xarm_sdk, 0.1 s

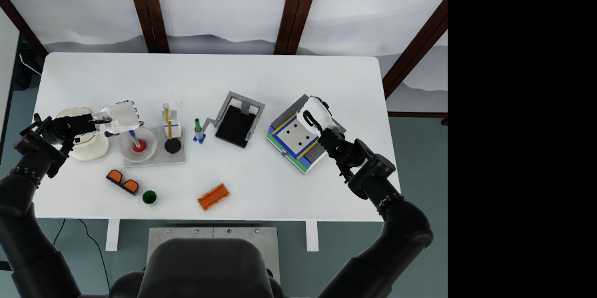R 549 -328 135, 14 -12 -98, 72 70 2, 58, tips -55 115 179, -60 191 193, -61 125 142, -81 131 131, -100 135 121. L 516 237 145, 0 -1 -100, 40 -92 0, 60, tips 43 98 194, 50 183 206, 49 121 147, 71 121 140, 92 120 134. Camera 59 -41 1165, 36 -1 -93, 0 -100 1
right.set_servo_cartesian([549.2, -328.1, 134.9, 179.1, 10.4, 133.9])
right.set_gripper_position(547)
right.move_thumb(-55.1, 115.4, 178.9)
right.move_index(-60.2, 191.2, 192.7)
right.move_middle(-60.6, 125.3, 141.7)
right.move_ring(-80.6, 130.7, 131.3)
right.move_little(-100.4, 135.3, 121.4)
left.set_servo_cartesian([515.8, 236.7, 145.2, 179.8, 0.3, 23.7])
left.set_gripper_position(538)
left.move_thumb(43.4, 98.3, 194.3)
left.move_index(49.7, 183.2, 206.3)
left.move_middle(48.6, 120.5, 146.9)
left.move_ring(70.6, 121.0, 139.8)
left.move_little(92.1, 120.3, 134.1)

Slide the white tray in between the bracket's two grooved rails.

right.set_servo_cartesian([547.0, -328.9, 136.3, 179.9, 9.8, 134.5])
right.set_gripper_position(579)
right.move_thumb(-54.9, 115.9, 178.9)
right.move_index(-60.3, 190.5, 192.9)
left.set_servo_cartesian([515.8, 236.6, 145.2, 179.7, 0.4, 23.7])
left.set_gripper_position(593)
left.move_thumb(43.5, 99.1, 194.3)
left.move_index(49.7, 183.1, 206.3)
